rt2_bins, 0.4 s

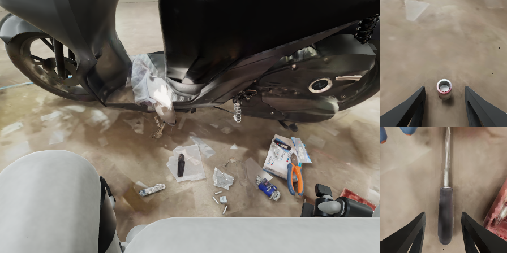R 286 -356 45, 23 -10 -97, -40 -92 0, 40. L 447 473 14, 70 50 -50, 58 -81 0, 43. Base. Camera 63 60 752, 70 0 -72, 0 -100 0

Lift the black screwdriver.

0 130 124 117 124 130 125 136 130 128 137 129 126 127 113 128 128 128
